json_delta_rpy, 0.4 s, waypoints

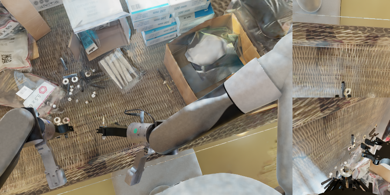R 307 142 104, 33 68 -66, 2 69 72, 5. L 334 285 68, 2 -1 -100, -11 99 -1, 18. Camera 183 36 932, 22 -6 -97, -26 -96 0

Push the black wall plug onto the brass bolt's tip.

{"right": {"position": {"x": 2.2, "y": -3.7, "z": -2.1}, "rotation": {"roll": -2.6, "pitch": -3.5, "yaw": 3.4}, "grip": 0.00}, "left": {"position": {"x": -1.4, "y": 2.5, "z": -10.0}, "rotation": {"roll": 0.3, "pitch": 0.6, "yaw": 0.2}, "grip": 0.26}}
